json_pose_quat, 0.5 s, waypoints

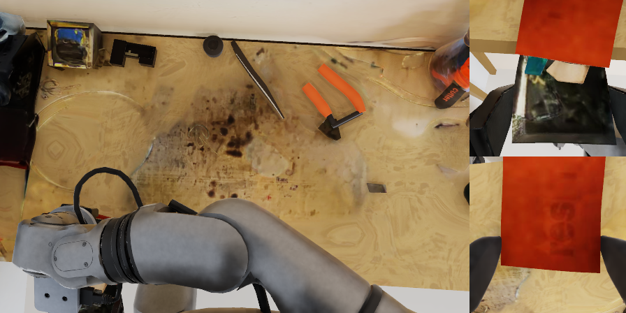R 109 191 43, -2 1 -100, 17 99 0, 76. L 9 205 -3, 79 -6 -61, -4 -100 5, 70. Camera 158 -1 699, 7 1 -100, 0 -100 -1
{"right": {"position": [0.109, 0.191, 0.043], "rotation": [0.012, -0.085, -0.996, -0.002], "gripper": 0.076}, "left": {"position": [0.009, 0.205, -0.003], "rotation": [0.031, 0.897, -0.007, 0.442], "gripper": 0.070}}

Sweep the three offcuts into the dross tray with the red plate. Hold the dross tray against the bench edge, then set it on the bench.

{"right": {"position": [0.118, 0.173, 0.057], "rotation": [0.088, -0.139, -0.986, -0.013], "gripper": 0.034}, "left": {"position": [0.011, 0.205, -0.001], "rotation": [0.029, 0.894, -0.004, 0.446], "gripper": 0.029}}
